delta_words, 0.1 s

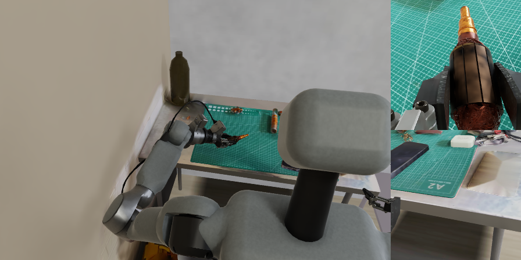R 612 784 702, -9 30 95, 100 4 8, 100. L 160 836 1018, 74 50 45, 44 14 -89, 32. Camera 908, 0 61 79, 100 0 0

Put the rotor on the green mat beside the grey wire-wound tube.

L right 0 tipaway 0 close 32
